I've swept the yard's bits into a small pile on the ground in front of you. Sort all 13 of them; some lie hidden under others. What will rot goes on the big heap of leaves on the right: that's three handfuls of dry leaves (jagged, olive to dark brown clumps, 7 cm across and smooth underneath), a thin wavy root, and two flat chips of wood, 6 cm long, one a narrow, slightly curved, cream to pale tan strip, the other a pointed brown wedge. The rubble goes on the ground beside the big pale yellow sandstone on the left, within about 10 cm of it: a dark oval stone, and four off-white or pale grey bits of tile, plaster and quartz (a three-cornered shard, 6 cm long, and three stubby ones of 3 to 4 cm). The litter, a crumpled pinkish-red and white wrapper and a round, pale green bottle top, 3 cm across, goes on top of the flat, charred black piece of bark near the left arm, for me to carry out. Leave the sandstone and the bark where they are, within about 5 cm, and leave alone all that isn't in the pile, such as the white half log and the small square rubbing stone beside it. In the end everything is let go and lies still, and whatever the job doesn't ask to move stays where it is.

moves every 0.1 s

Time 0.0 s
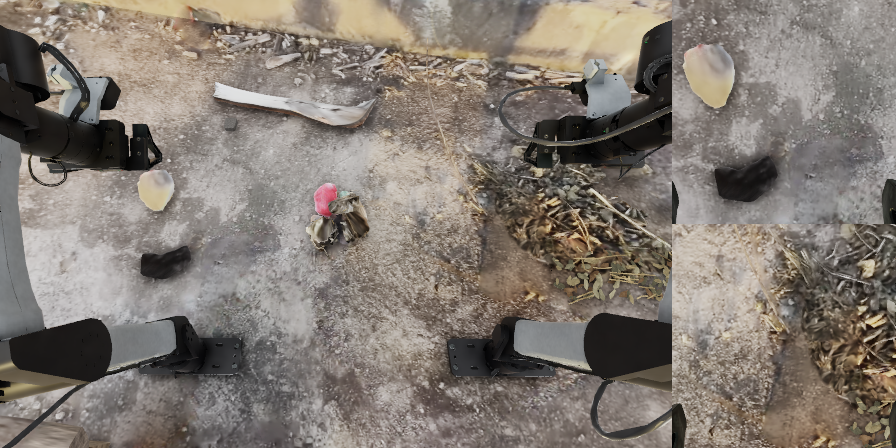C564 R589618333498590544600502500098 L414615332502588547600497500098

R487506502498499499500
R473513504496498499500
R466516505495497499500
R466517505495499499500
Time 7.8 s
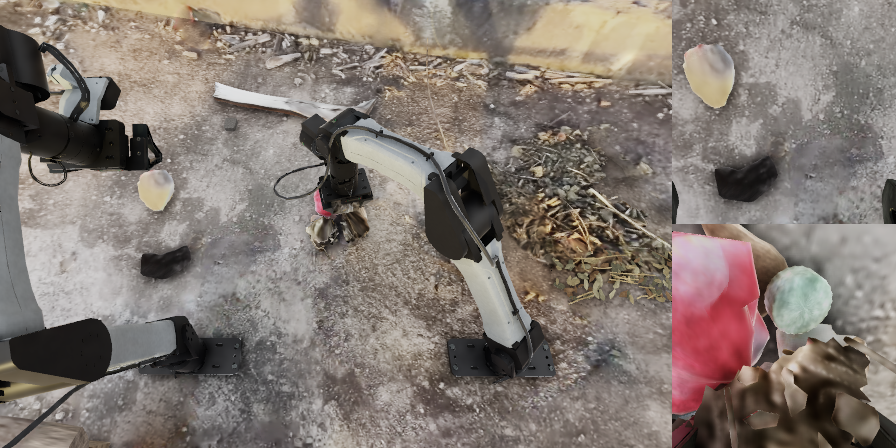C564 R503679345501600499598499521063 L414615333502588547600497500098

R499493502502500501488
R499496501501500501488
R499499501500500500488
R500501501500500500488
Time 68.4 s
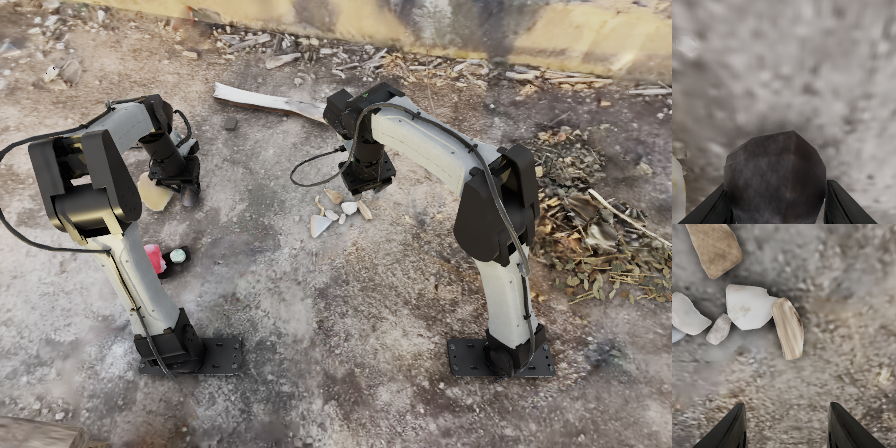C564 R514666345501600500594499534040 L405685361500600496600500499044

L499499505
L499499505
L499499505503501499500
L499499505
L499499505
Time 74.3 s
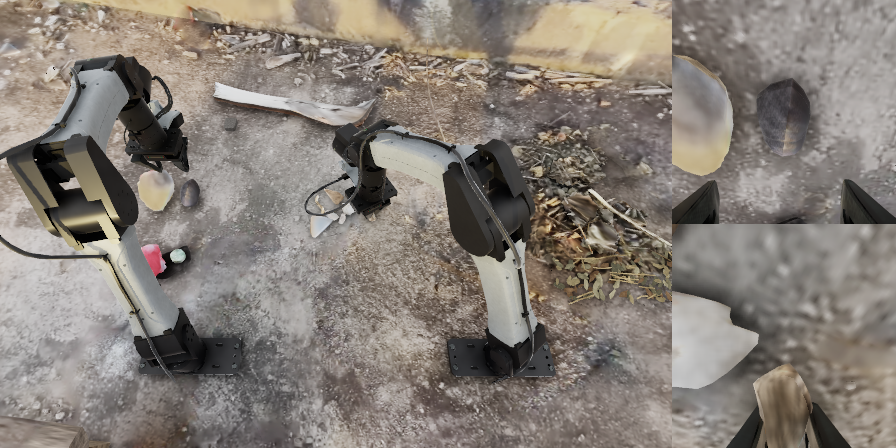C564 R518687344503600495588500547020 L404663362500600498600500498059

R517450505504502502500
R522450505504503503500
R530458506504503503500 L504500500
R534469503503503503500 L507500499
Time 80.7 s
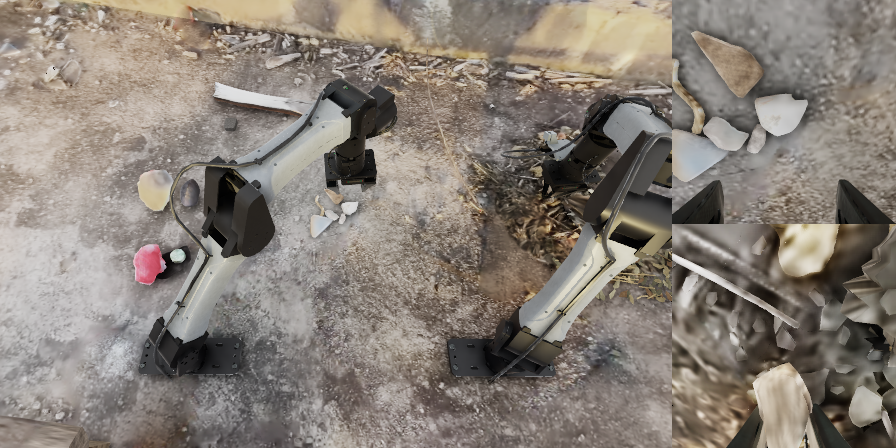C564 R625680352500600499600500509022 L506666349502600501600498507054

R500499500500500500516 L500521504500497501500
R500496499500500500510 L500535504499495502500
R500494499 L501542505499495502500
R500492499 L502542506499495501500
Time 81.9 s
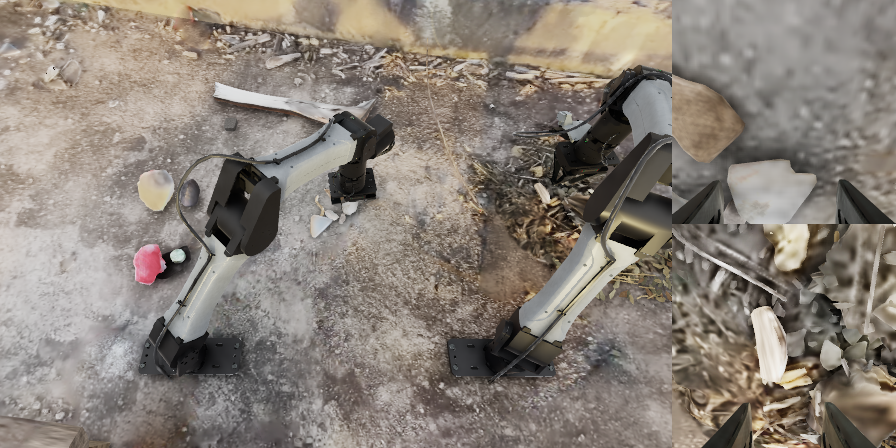C564 R625666353500600499600500509035 L507685351501600501599499512054

R498481495 L497509498
R498483494 L497508498
R498485495 L497508498
R498485495 L497508498
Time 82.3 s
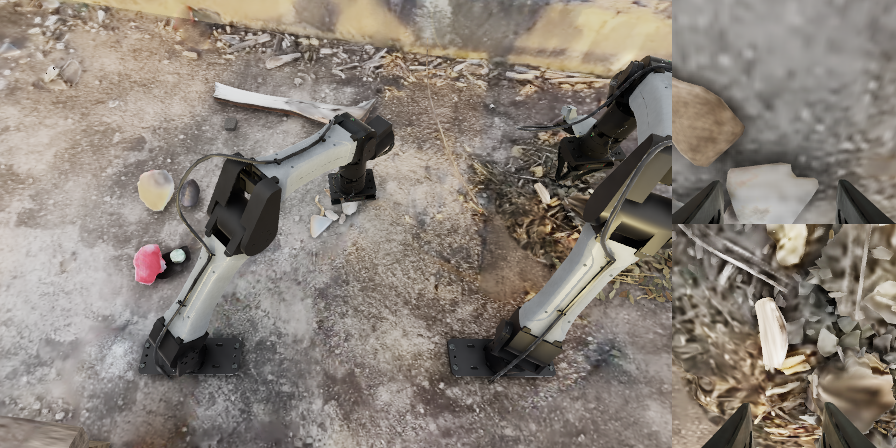C564 R625662353500600499600500509035 L507686350501600501599499512054

R498485496 L497507498
R499488496 L498504500
R499492496 L499503500499499501494
R498495496 L499501500500499500494
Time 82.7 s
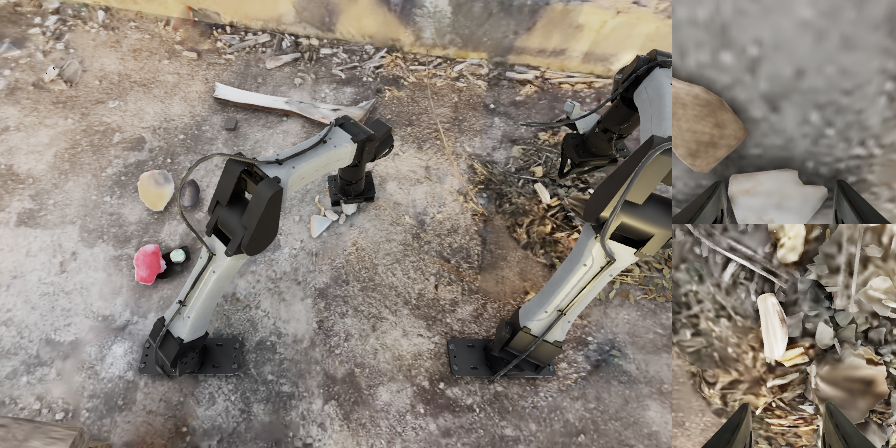C564 R625660353500600499600500509035 L507688350500600500599500513050

R499496497 L499500501500500500488
R499496498 L500498501500500500488
R500496498 L500497501500500500488
R500496499 L500497501500500500488
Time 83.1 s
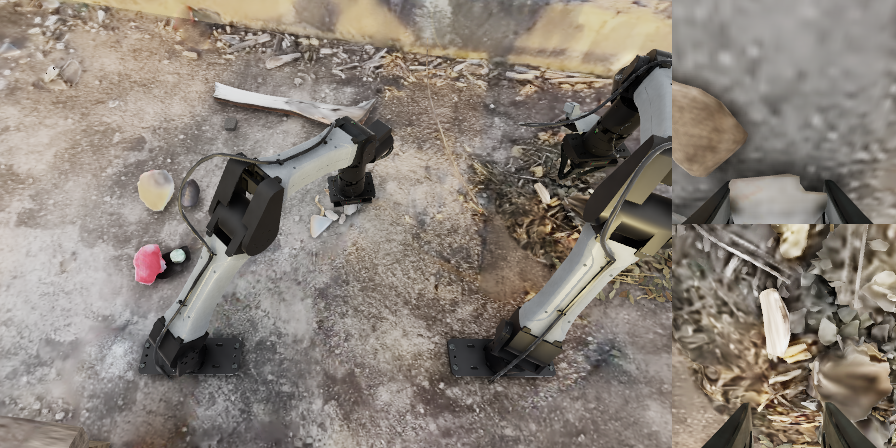C564 R625660352500600498600501509035 L507688350500600500599500513041

R500496499 L500497501500500500494
R500497500 L500497501500500500494
R500497500 L500498501500500500494
R500498500 L500499500500500500504
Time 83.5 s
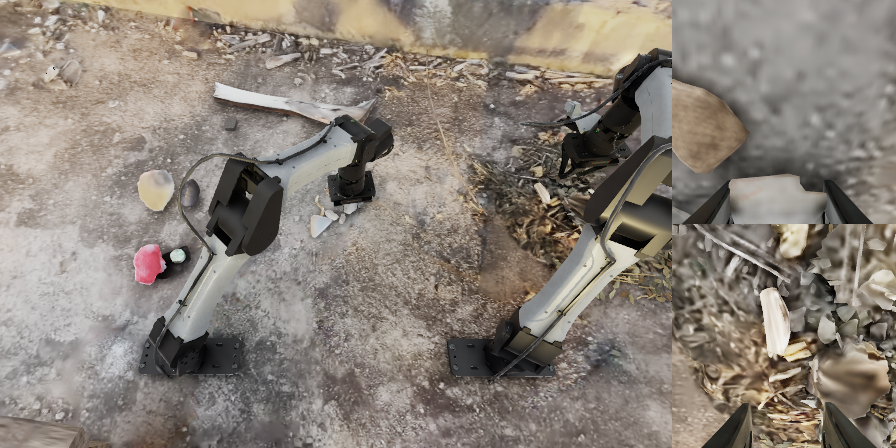C564 R625659352500600498600500509035 L507688350500600500599500513041

hold
hold
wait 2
L498486500
L497471501
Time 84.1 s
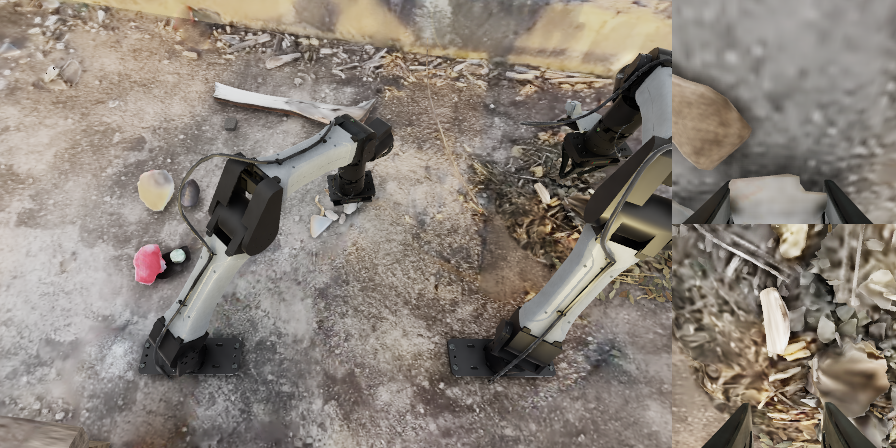C564 R625659352500600499600500509035 L507686350500600500599500513041

L496464501
R496501500 L484465504
R492501500500499500500 L470471503
R490502500 L463471504
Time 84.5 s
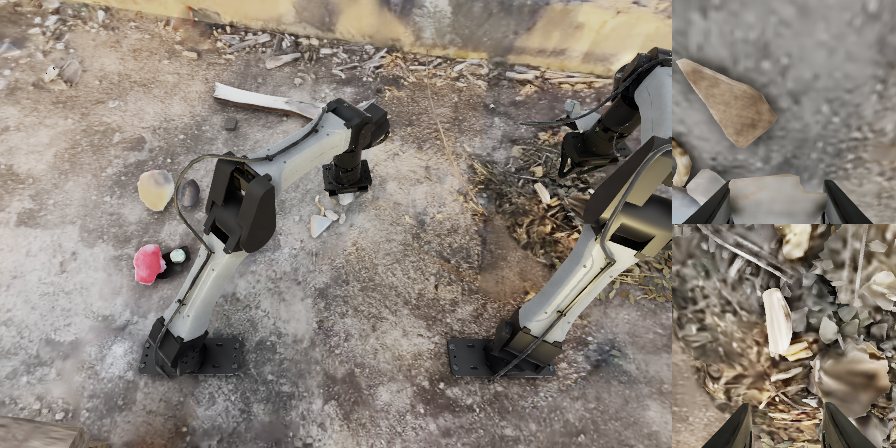C564 R624659352500600499600500510035 L502680352499600499599501515041

R477503501501497501500 L459471507
R466505502501497501500 L458473508502504498500
R458506502501496502500 L459478507503505498500
R456505504502496501500 L460483511503505497500
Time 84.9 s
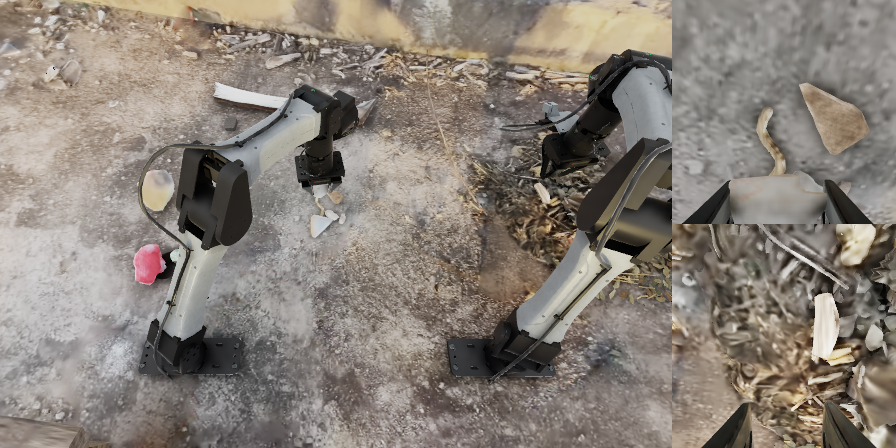C564 R612659352499600499599501517035 L487676355497600496599503516041

R457505505502497501500 L462485513504505497500
R459506504502499501500 L463486514505505497500
R459506504502499501500 L463485514505505497500
R459507503502499502500 L463484514505506496500
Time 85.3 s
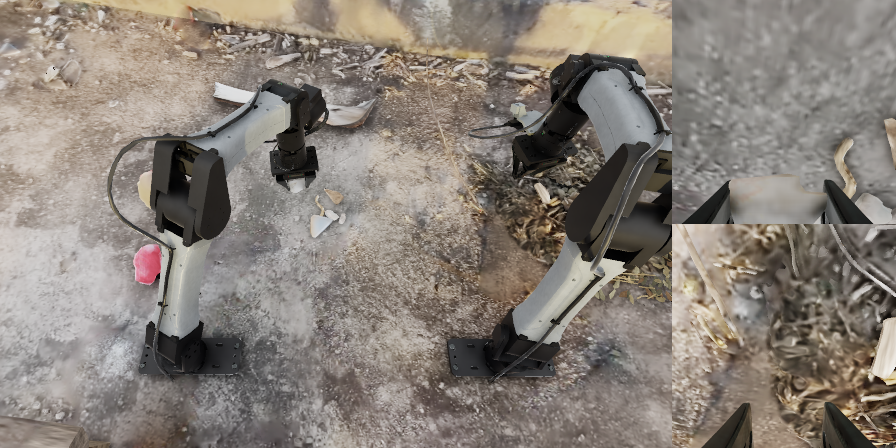C564 R598659353499600500597501523035 L473676359497600495599503516041

R459507504502499502500 L463484514505506496500
R459507504502499501500 L462485513505506497500
R458507504501499501500 L463485513505506497500
R458507503501499501500 L464486512505506497500
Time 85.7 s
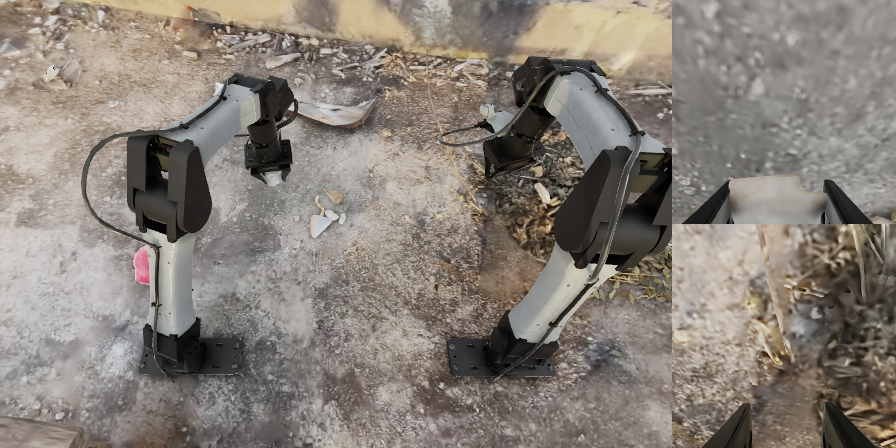C564 R583660354498600502596502530035 L459675363498600495599502515041

R459507503501499501505 L463486512505506498500
R459507502501499501505 L461486512505505498500
R459506502502499501500 L462485512505505498500
R458507502502499501500 L461485513505505498500
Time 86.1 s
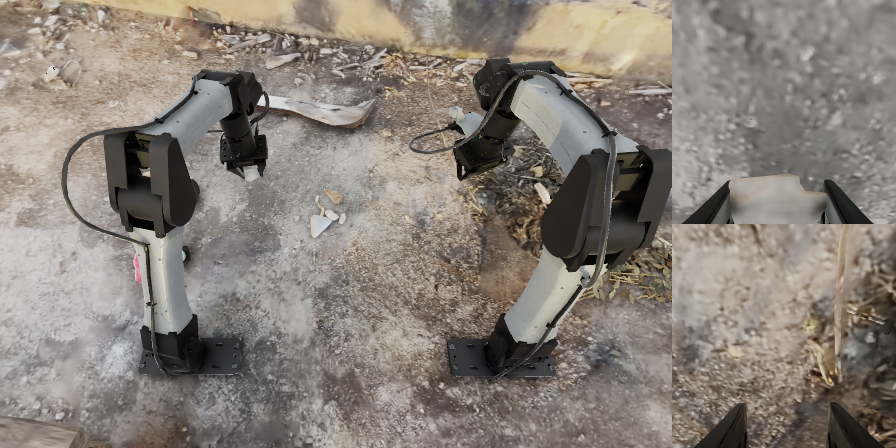C564 R571661354497600503594502535039 L447675366499600495599502514041

R458507503501499502500 L462485513505506498500
R459507504501499501500 L463484514505506498500
R459508504501499501500 L462485515505506499500
R458509507501499501500 L462487514504506499500
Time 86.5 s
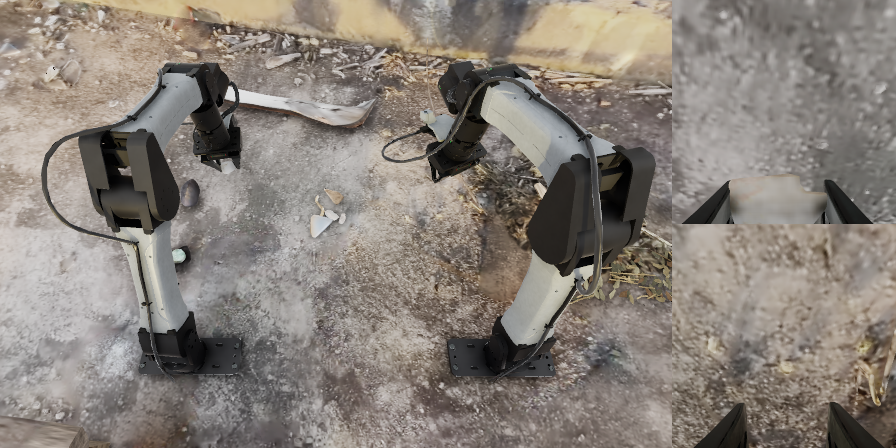C564 R555661353495600505591502541039 L431672371500600499599500514041

R458510509501499501500 L462493512502506499500
R457513510501499501500 L462497511500506499500
R457515509500499500500 L462500511499506499500
R457515508500499500500 L463499510500506499500
